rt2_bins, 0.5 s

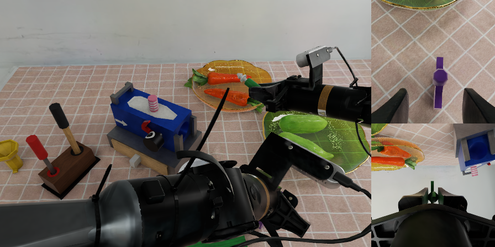R 464 -128 167, 64 70 -32, -68 70 20, 16. L 234 -107 133, 44 -46 -77, -70 -71 2, 41. Camera 13 19 529, 70 1 -71, -1 -100 -3

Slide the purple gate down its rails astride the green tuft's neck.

0 128 128 128 128 128 128 255 130 124 122 129 126 125 150
